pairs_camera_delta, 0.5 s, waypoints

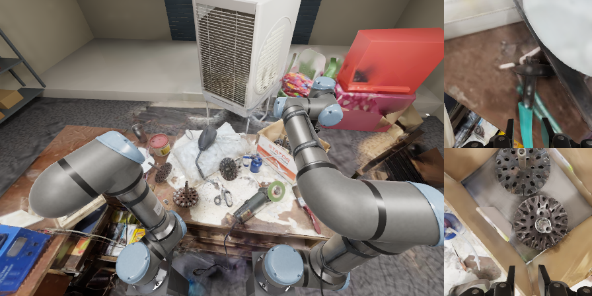R 383 -36 933, 1 66 76, 100 0 -2, 26. L -578 200 1060, -7 52 85, 88 -36 30, 32. Camera 955, -1 -65 -76

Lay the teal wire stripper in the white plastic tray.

R: position x=+0 y=+0 z=+0 grip=-1 | L: position x=-1 y=+14 z=+9 rotation rx=-0.4 ry=-0.6 rz=-1.0 grip=+1
